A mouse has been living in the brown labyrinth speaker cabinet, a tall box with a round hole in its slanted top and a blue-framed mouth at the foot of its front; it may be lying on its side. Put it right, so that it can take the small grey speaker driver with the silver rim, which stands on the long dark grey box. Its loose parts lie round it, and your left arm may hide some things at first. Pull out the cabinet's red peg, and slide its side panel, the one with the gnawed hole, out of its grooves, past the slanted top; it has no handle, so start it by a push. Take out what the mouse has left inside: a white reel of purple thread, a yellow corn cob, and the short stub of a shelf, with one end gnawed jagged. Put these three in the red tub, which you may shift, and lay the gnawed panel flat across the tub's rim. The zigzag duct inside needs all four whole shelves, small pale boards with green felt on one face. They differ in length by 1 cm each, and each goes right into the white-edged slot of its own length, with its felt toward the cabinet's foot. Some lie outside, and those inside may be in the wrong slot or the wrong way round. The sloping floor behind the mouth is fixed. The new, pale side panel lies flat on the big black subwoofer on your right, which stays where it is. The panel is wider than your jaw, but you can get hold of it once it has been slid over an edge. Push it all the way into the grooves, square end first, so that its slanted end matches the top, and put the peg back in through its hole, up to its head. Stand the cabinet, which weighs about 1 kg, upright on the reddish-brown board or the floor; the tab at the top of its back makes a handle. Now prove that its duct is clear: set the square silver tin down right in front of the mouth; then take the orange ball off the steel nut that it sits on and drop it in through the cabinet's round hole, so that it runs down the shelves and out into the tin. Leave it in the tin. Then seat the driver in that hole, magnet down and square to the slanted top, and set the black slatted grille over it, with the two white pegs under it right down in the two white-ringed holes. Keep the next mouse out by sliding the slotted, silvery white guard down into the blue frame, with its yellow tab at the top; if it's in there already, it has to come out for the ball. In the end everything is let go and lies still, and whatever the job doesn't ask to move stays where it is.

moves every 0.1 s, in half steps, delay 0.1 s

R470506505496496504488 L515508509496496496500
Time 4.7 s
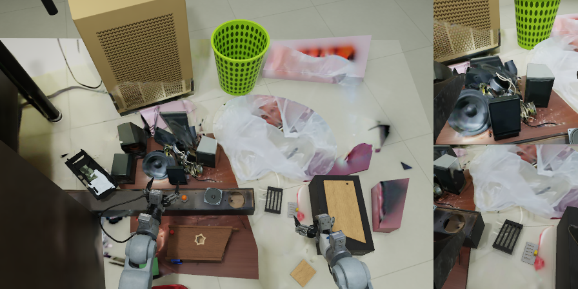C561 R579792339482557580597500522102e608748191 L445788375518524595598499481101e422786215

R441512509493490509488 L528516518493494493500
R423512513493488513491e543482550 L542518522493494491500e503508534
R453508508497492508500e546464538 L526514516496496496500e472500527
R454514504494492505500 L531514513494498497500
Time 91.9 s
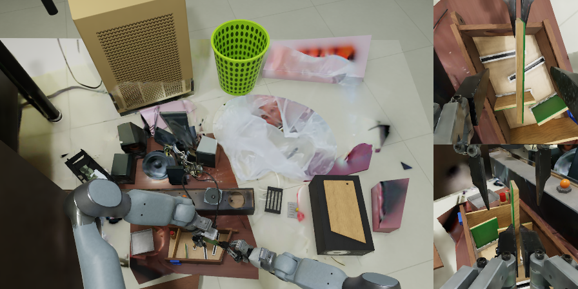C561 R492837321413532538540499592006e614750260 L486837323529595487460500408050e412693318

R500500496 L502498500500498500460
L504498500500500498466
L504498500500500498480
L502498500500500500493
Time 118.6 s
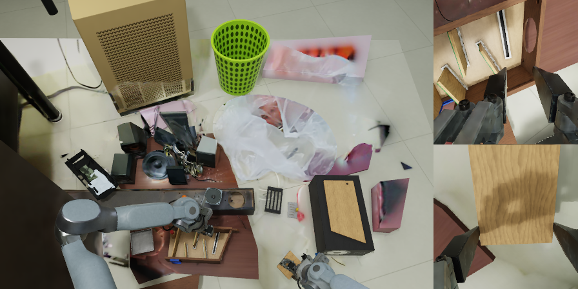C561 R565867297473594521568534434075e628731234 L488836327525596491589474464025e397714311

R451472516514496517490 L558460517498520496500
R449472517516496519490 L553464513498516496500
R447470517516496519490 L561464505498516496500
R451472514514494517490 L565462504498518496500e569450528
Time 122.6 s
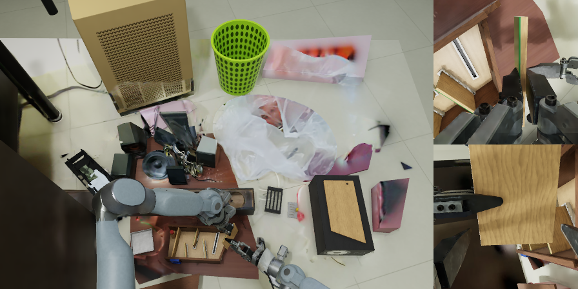C561 R503840321419531550526595483090e614757233 L508837327526595483580469449006e426702323

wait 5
R525492486
R547482470
R561482458
R535488469
R541492488499500494469 L488502497505492506495
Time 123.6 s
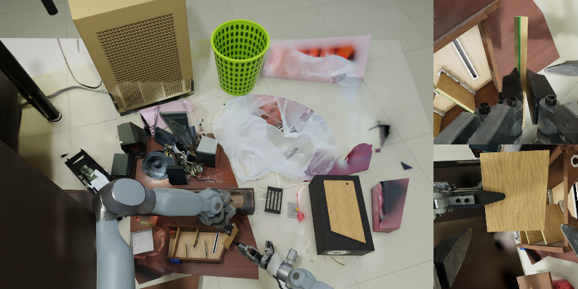C561 R513836316419531550527595484090e619750231 L508837327526595483580469449006e425701322

R556490501501500490469 L475504494509486509495
R571492506501500488477 L471502485509486511495e473506494
R562496517501500488493 L469504485509486511495e469516495
R559500533503500484500e512478497 L478502482507484509495
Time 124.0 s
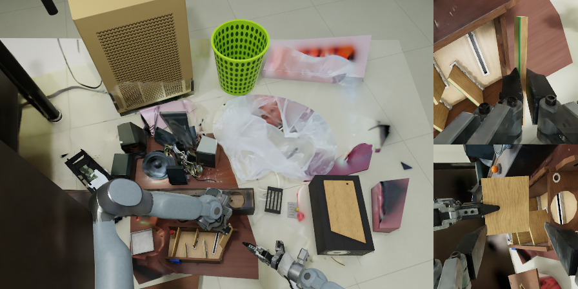C561 R525835317422537550534593484061e623743230 L502838327520598493587480456006e423702322

R560500545504500482500e508482499 L478502482507486509495
R541500529503500488500 L485502487505492506495e475524494
R541506527501500488500 L481502490505490508495e469532493
R551506534501498484500 L479504488507486509495
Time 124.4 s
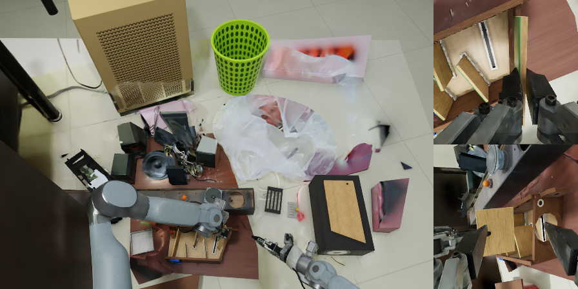C561 R533835324426544551543589486060e625739231 L498839326513599500592488463006e419705321

R566504546504500480500 L480502482509486509495
R545500532503500488500 L485502485505490506495e481524494
R541502529503500488500 L482504483505490506495e477532492
R553506533503498484500 L479504488507486507495
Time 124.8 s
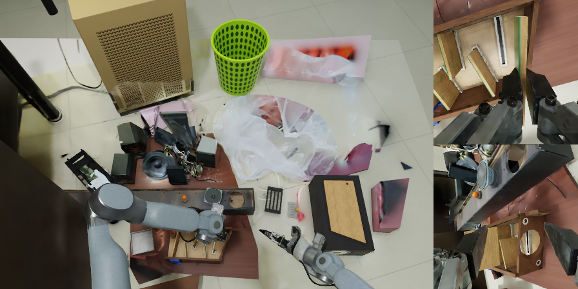C561 R543836330431551551552584487060e627737232 L494840325508599507595495471006e417709320

R566504546502500482500 L476502484507486509495
R545502532501500488500 L485502487505492508495
R543502530503500488500 L495532492e493548493
R551506534503500484500 L500562496e497568488
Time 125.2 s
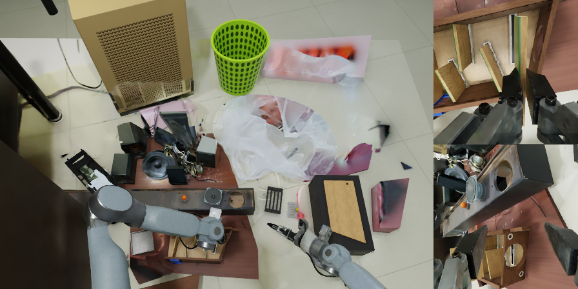C561 R553836337436557551561579489060e627735234 L492841323503599512597500475006e416714320

R566504544502500480500 L496580496
R545500532503500488500 L498552500
R545500532503500488500e498506502 L497554506
R553506533501500484500 L501564514
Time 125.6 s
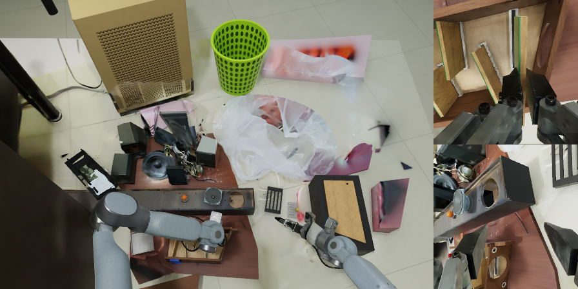C561 R563837344442563552569572491060e627734236 L492853324503599511597500476006e417724318

R562504543502500482500 L497578514e517556488
R543504530503500488500 L495554510e507544487
R543502532503500488500 L498524504
R553506535501500484500 L504502502
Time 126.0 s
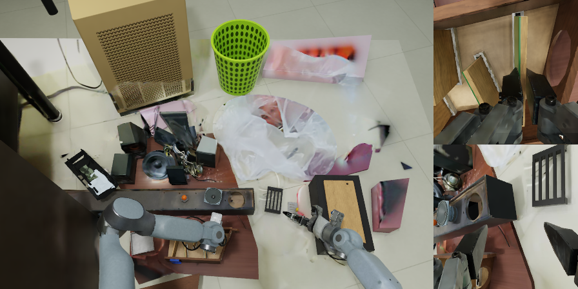C561 R573837351449568553576564492060e627735237 L491864326502599510597501477006e420731317

R564504544502500482500
R541502530503500488500
R541502530503500488500
R551506536501500484500 Le491510495
